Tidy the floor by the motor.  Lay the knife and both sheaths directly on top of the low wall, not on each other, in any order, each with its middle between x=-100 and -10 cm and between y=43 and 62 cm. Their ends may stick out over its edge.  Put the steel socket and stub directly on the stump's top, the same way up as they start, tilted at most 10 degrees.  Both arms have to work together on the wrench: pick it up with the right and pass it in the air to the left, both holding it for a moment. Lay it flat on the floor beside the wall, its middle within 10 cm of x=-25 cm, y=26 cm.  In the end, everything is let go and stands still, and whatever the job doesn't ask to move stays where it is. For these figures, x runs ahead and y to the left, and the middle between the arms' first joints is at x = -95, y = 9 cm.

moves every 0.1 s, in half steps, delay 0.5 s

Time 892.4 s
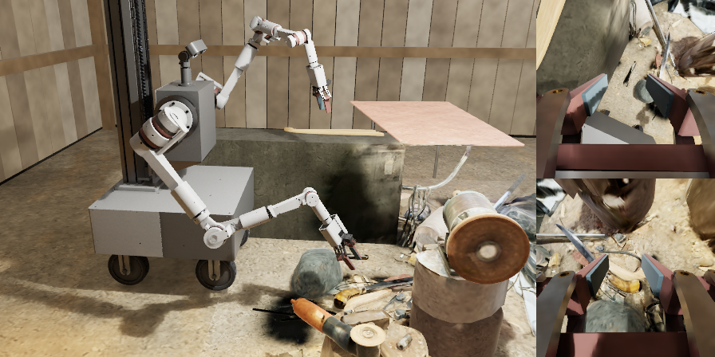C520 R582728633558581495455527415047e454686613 L559607743529595510534500406054e487522807

R527538558479448485500
R528544548484460488500
R527554542488468490500
R526570528494484495500
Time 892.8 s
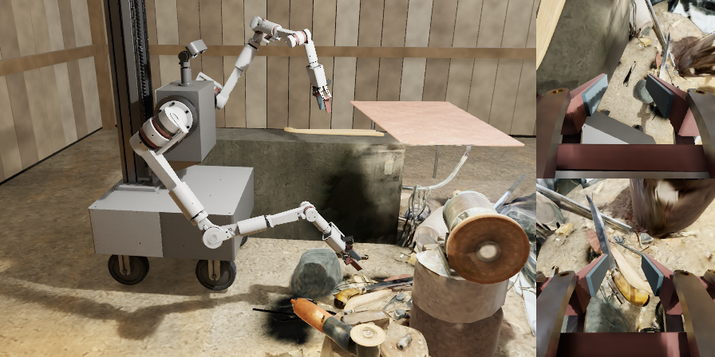C520 R587738649567574509497515401047e452686610 L559607743529595510534500406054e487522807

R528578519
R522568514
R516554509
R509528505
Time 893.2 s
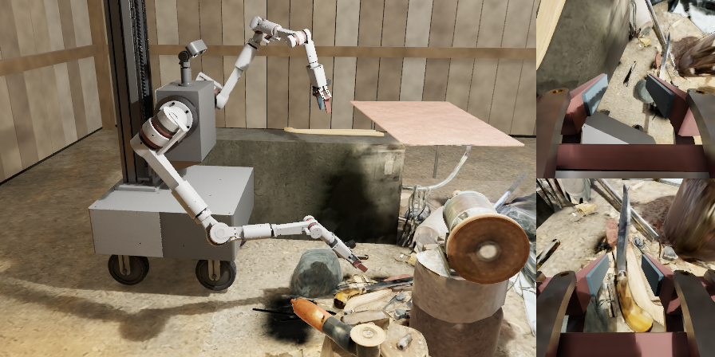C520 R594747660569568523531500405047e457684609 L559607743529595510534500406054e487522807

R502506501
hold
hold
hold
